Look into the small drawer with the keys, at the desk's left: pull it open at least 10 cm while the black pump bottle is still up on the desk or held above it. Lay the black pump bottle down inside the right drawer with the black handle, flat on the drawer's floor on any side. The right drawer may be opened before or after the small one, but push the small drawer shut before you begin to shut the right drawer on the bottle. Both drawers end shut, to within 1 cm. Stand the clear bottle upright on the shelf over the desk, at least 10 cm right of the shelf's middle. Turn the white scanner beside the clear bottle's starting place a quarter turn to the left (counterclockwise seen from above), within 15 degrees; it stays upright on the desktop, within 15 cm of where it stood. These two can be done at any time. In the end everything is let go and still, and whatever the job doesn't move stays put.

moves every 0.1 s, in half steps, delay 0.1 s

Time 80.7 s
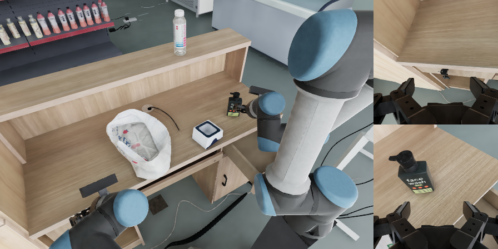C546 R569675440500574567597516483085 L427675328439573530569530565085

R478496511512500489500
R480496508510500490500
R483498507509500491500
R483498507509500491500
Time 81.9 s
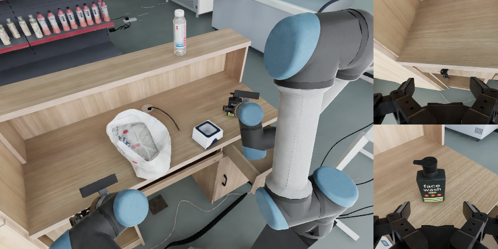C546 R560674443509563577599505485085 L427675328439573530569530565085

R492500504
R493498503502500497500
R493498503502500497500
R496498502
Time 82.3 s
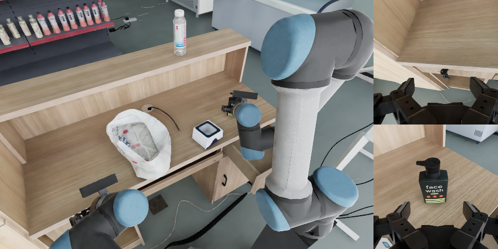C546 R559674444510561578599504485085 L427675328439573530569530565085

R495498504504500498500
R496498502
R495500504504500498500
R496500502502500497500
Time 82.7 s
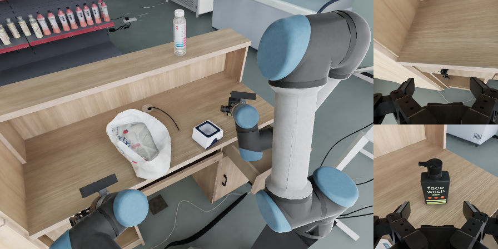C546 R558674444510560580599503485085 L427675328439573530569530565085

R493498503
R494498501502500497500
R495498504502500497500
R496498502505500496500
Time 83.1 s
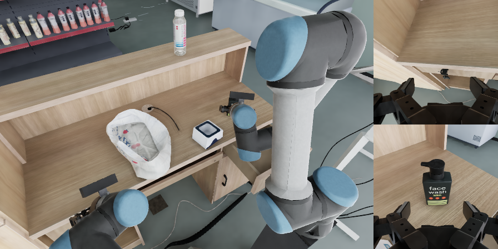C546 R557674444511559580599501485085 L427675328439573530569530565085

R496498502
hold
hold
hold
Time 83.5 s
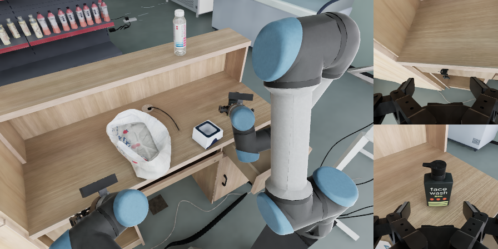C546 R557674445512557581599500485085 L427675328439573530569530565085

hold
R503506509
R506512519500498500500
R511518527
R510518524500496500500
R509518526
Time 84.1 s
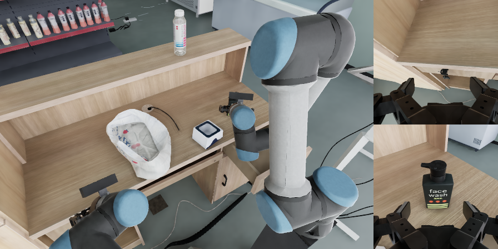C546 R558676448511557581599500486085 L427675328439573530569530565085

R506518526
R505518528
R506516523
R505516521
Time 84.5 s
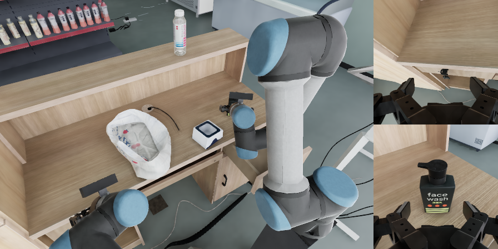C546 R559679452511557582599500487085 L427675328439573530569530565085

R505512518500498500500
R503512517
R504510515
R502510514
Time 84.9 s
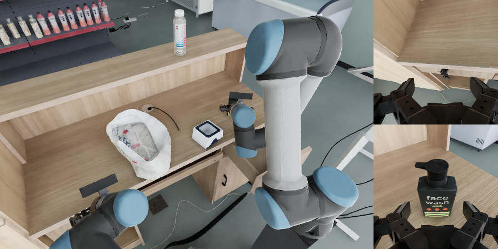C546 R559681455510557582599500488085 L427675328439573530569530565085

R502508514
R502508514
R504508512
R502508511
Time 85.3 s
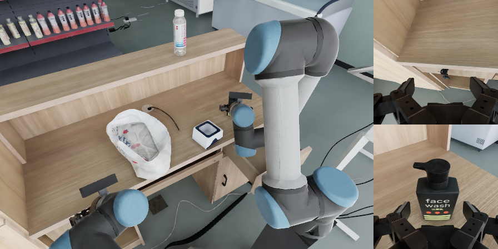C546 R560683458510557582599500488085 L427675328439573530569530565085

R503506509
R503506509
R503506507
R501504506
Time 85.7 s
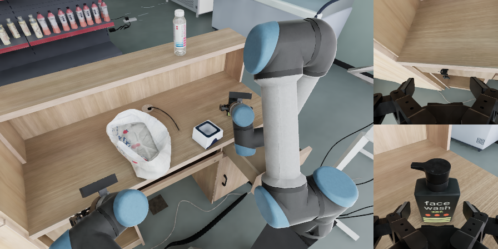C546 R560684460510557582599500488085 L427675328439573530569530565085

R501504506
R501504506
R501504506
R502504504
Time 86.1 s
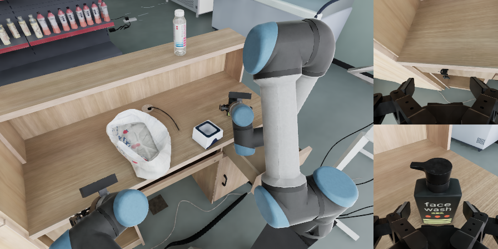C546 R560685460510557582599500488085 L427675328439573530569530565085

R503504507
R503504507
R501504506
R502504504
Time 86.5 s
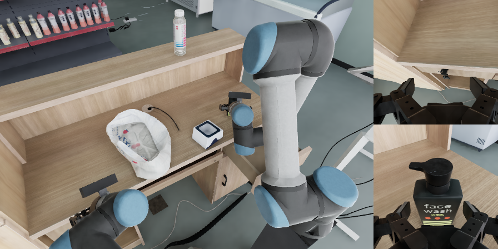C546 R560685461510557582599500488085 L427675328439573530569530565085

R502504504
R501504506
R501504506
R501504506
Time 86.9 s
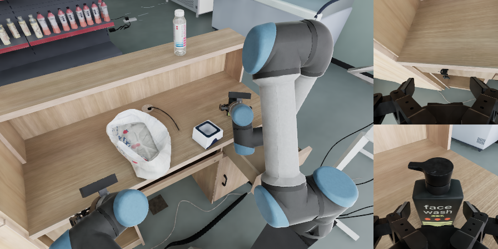C546 R560686462510557582599500488085 L427675328439573530569530565085

R502502504
R502502501498500499460
R502502501498500499460
R502500501500500500460
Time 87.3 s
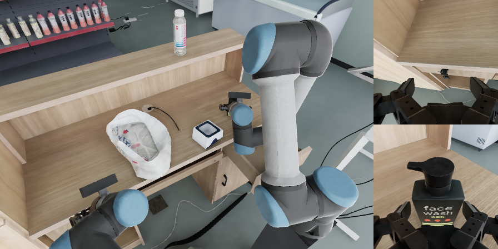C546 R560686463510557581599500488076 L427675328439573530569530565085

R502498501502500501460
R500500500500500500460
R500502500498500499460
R500500500500500500460
